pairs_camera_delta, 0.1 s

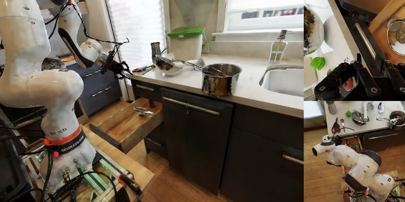R -150 -172 1026, 84 48 24, -54 78 31, 31. Camera 366, -13 -86 -50

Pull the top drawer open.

position x=-6 y=+43 z=+18 rotation rx=-5.0 ry=-5.9 rz=-9.8 grip=-1
